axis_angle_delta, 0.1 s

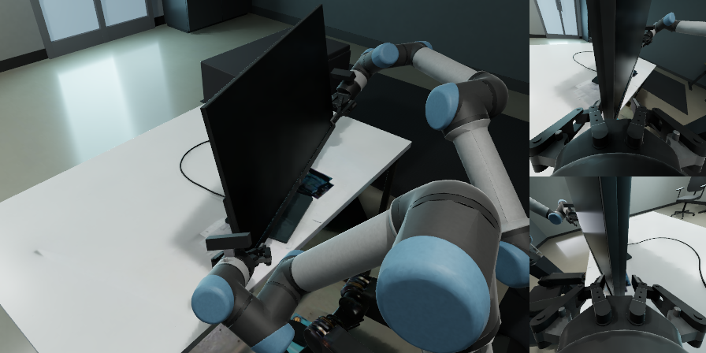R 789 -324 189, 3 86 -51, 97 -15 -20, 54. L 565 303 178, 43 -77 -47, -79 -58 22, 54. Camera 59 808 950, 53 -59 -61, -74 -67 0

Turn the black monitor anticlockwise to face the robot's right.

right position: 3.0 0.4 0.7; rotation: -0.50 -0.24 -0.83 3.0; gripper: 5.4
left position: -2.5 -1.6 0.9; rotation: -0.08 -0.07 0.99 5.0; gripper: 5.4
